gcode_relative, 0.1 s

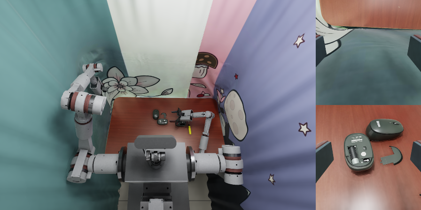R 418 -110 112, 19 81 -56, 98 -22 1, 78. L 464 375 369, 2 1 -100, -100 -1 -2, 78. Camera -102 -19 1346, 46 1 -89, 0 -100 -1

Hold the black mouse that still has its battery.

T1 G91 G1 X0.6 Y2.6 Z-4.2 A0.5 B0.0 C0.6 S78.2
